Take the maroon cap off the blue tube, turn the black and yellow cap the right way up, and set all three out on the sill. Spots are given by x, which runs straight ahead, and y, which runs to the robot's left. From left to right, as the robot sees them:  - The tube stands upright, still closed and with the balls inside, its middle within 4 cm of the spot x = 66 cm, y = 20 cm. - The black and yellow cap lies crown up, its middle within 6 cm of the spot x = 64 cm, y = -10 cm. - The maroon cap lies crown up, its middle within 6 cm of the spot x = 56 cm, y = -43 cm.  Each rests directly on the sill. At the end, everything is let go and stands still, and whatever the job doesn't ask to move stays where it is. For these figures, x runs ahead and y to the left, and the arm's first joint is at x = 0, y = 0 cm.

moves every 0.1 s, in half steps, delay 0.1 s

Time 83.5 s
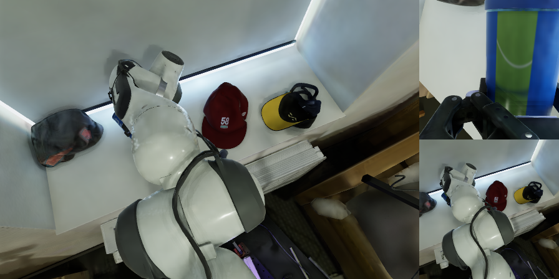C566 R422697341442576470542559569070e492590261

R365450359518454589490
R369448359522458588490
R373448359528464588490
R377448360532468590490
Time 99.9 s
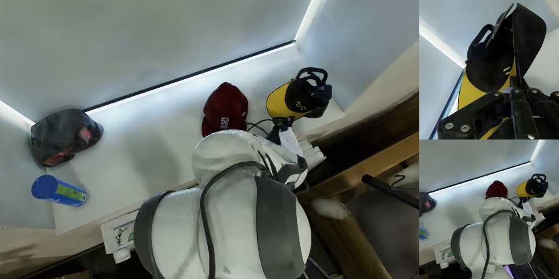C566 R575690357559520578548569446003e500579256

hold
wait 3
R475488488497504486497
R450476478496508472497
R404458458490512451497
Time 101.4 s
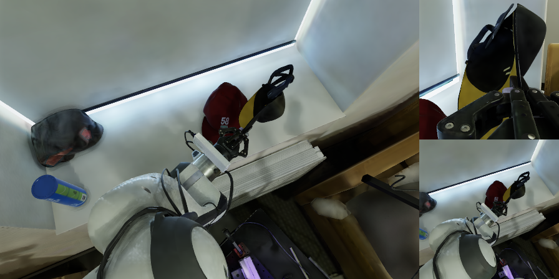C566 R530675340572489569569496427003e477577236

R333470447448486416497
R329480449450480414497
R327488451452476412497
R329500451454472410497
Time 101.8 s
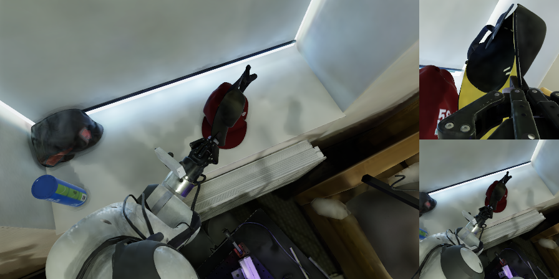C566 R500672331558481579558442443003e471576226

R329510451454470408497
R333524454456464406498
R338534456456460406497
R347546455460456405497e483504461
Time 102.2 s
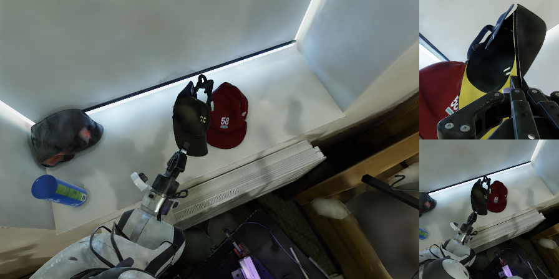C566 R474675324536482592529409470003e467577218

R355556455463452405497
R367568453466450407497
R375574453470446406497
R396578455474446410497
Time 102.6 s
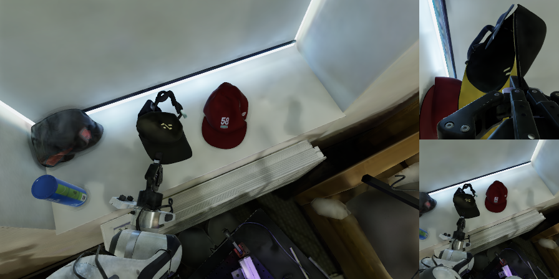C566 R456682318510488599492401489003e466577214

R412578458480448411497
R443582469486458427497
R466584481491466439497
R485588491494476460498
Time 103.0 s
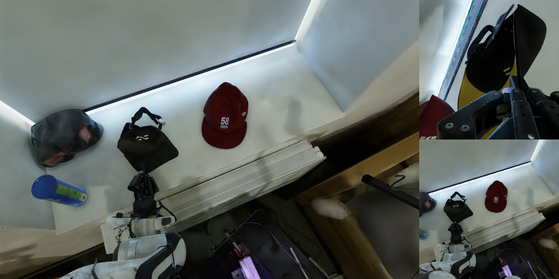C566 R442692312483501598452412492003e464578212

R494594497496484476498
R496584500499490486498
R490576503499492492498
R490558503498492496536
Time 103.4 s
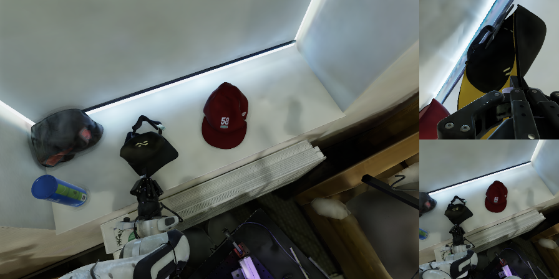C566 R442701311478504598444418491003e460583213

R494542505498494500536
R498530504498496502533
R500524504498496502524
R500522502498496502516
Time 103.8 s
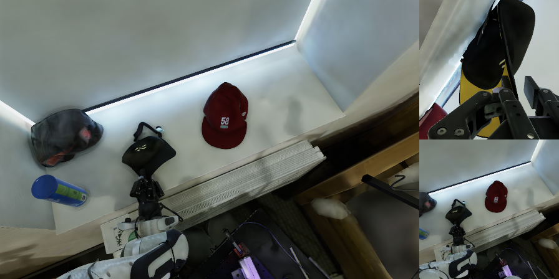C566 R441704311477504597443419490031e457587213

R502522502498496502506
R500520502
R498516502
R496508502
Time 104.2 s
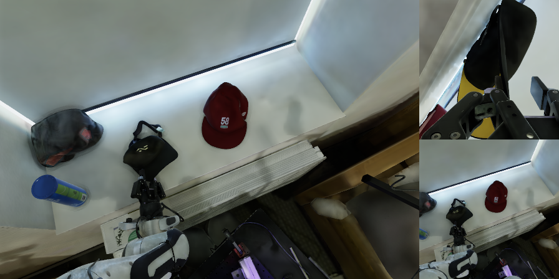C566 R442706311477504597444418490038e456588213

R496502502
hold
hold
hold
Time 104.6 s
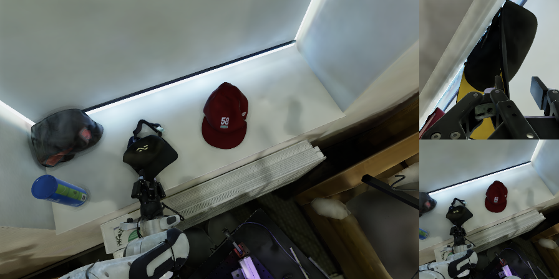C566 R441707312476504597444418489038e455590212

R506506497484500499500
R510514497468498499500
R518518496456496500500
R526514496450498500500
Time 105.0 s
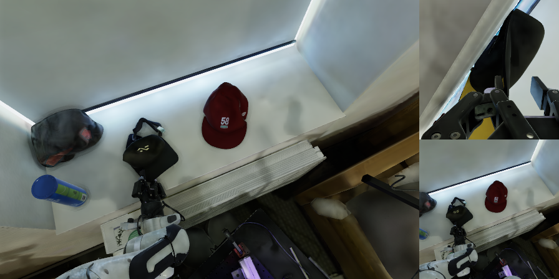C566 R441711312473516595443418497038e457587213

R534508493456500502500
R533504491464500503500
R525500488476500504500
R519498486486500503500
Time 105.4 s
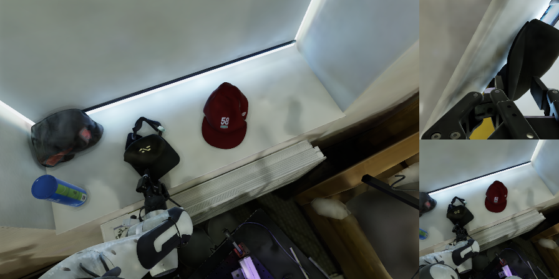C566 R444714312472533590442419511038e462581217

R511496487494502503500
R507494487
R503494488
R503494490
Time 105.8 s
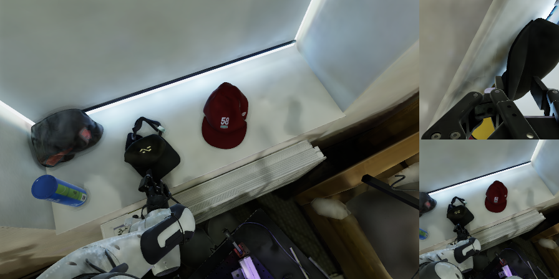C566 R446715312472536589442419514038e464579218

R503492490
R501492490
R501492492
R502494496
R504496500
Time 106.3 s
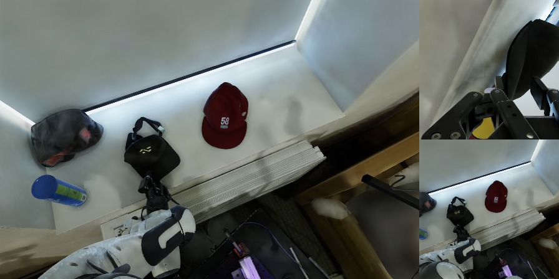C566 R445714310472536589444419515038e466578218

R502498502
hold
hold
hold
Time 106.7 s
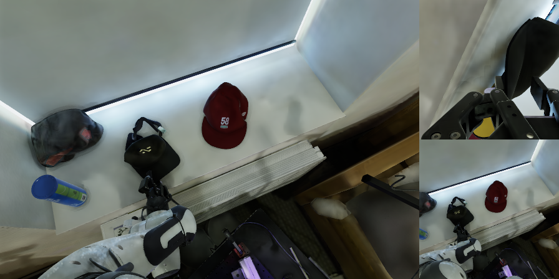C566 R446714310472536589444419516038e466577219

hold
R505500490
R508500475
R516490448
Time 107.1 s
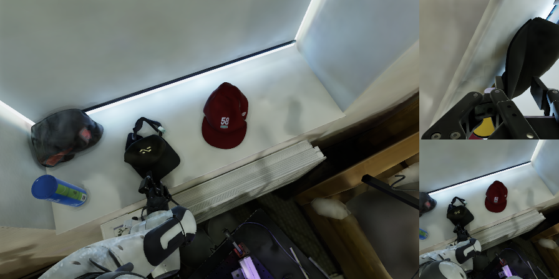C566 R446714310473537589443419516038e467577218

R522476428
R521440420
R519410422
R516398436502498502540
